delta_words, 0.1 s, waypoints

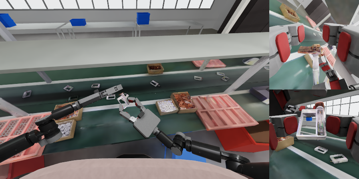R -70 519 370, -73 -17 66, 66 4 75, 33. L -104 460 449, 77 11 63, 50 -72 -48, 46. Base. Camera 751, 1 73 69, 100 -1 0

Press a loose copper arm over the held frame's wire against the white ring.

R right 0 tipaway 0 close 9 L right 0 ccw 1 close 1 B501500523
